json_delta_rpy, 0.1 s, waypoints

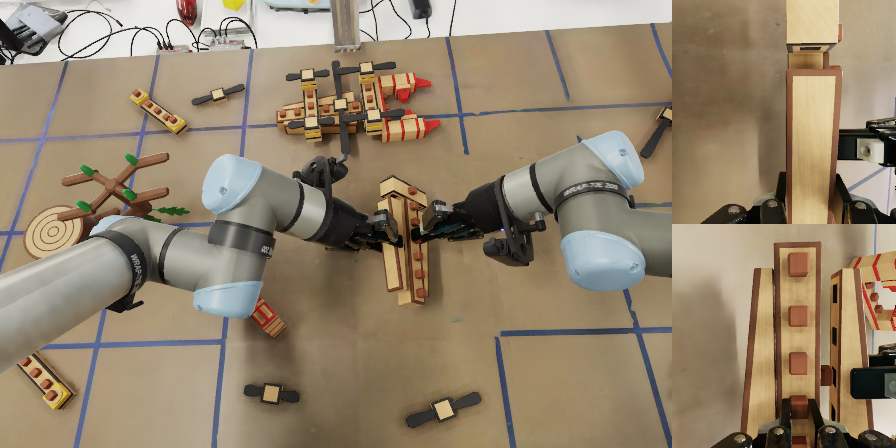R 466 -121 100, 0 71 -70, 3 70 71, 14. L 447 -66 114, 0 -69 -73, -1 -73 69, 32. Camera 181 -18 786, 41 5 -91, -2 -100 -7

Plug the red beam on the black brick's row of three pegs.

{"right": {"position": {"x": 0.1, "y": 0.7, "z": 0.4}, "rotation": {"roll": 0.5, "pitch": -0.1, "yaw": -0.2}, "grip": 0.00}, "left": {"position": {"x": -1.7, "y": -1.3, "z": -3.0}, "rotation": {"roll": 0.0, "pitch": 0.1, "yaw": 0.0}, "grip": 0.00}}
